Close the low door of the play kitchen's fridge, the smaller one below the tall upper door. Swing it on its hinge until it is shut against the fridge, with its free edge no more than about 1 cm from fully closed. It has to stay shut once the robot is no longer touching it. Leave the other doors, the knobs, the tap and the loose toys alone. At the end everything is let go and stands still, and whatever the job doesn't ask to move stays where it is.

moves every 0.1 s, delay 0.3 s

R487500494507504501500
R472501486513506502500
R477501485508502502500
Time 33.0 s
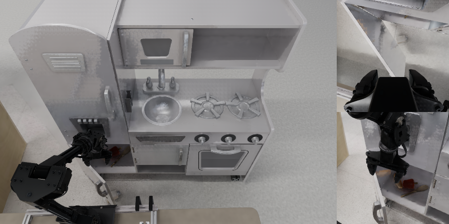C550 R434690357481598504404483478056

R477505486507500502500
R471510486511504504500
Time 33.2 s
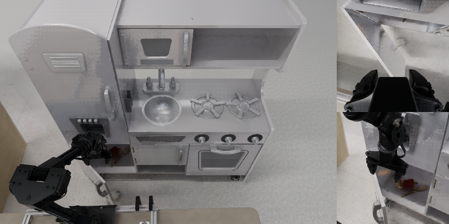C550 R432690357481597512403484482056

R471511483509502503500
R476518487509502501500
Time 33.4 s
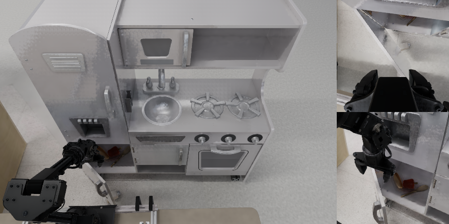C550 R427690355480596520403484483056

R477526491511504501500
R481526489506503501500
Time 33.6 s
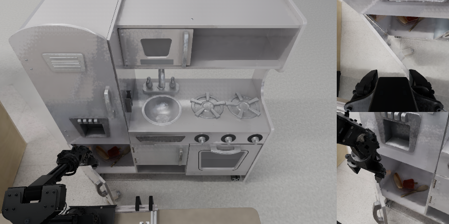C550 R421692353479593529402482487056

R493532495504505495500
R500534507507508492500
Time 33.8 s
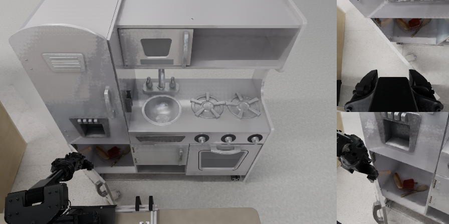C550 R417694353479589541402481490056

R501527501502502492500
R508517503503502493500
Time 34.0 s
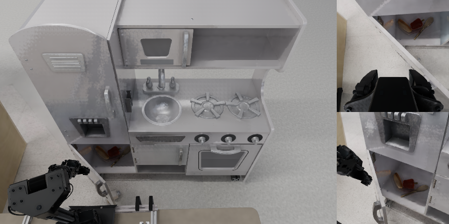C550 R414699353481586548402480496056

R515510513510505493500
R521509518509504492500
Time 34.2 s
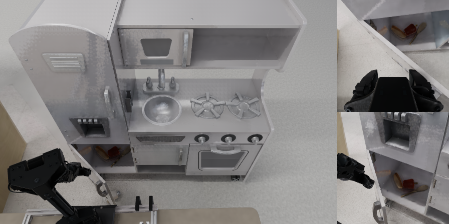C550 R414704356487583554401484501056

R525508521506503493500
R518505515504502495500
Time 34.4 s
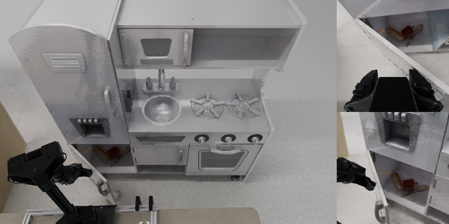C550 R415707358492581559401489503056

R516504518504501496500
R516503525505499496500
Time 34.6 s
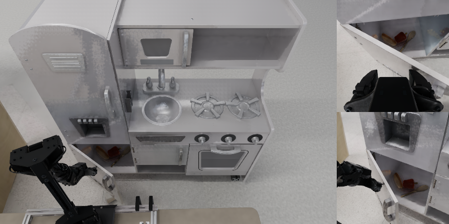C550 R420709361499578563400493506056

R514503522504499496500
R511503519504498497500
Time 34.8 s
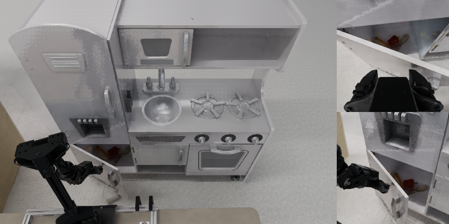C550 R424710363502576565400496509056

R507503518503496497500
R507504517502497498500
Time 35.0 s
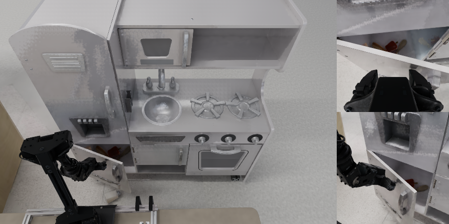C550 R427710369504573568401497510056

R504502513502497498500
R503502509502497499500
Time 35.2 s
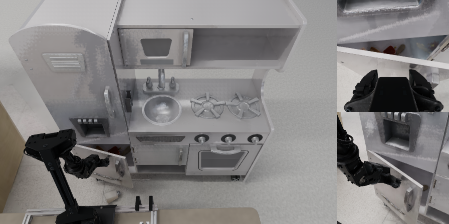C550 R429710372505571570400498509056

R501503509502496499500
R501503509501497498500
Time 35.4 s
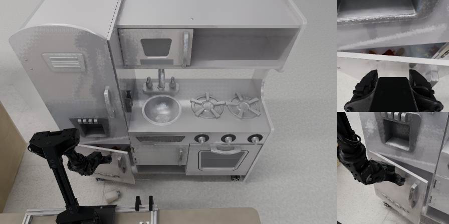C550 R431710376505570572400498508056

R500502507501497498500
R500502505501497499500
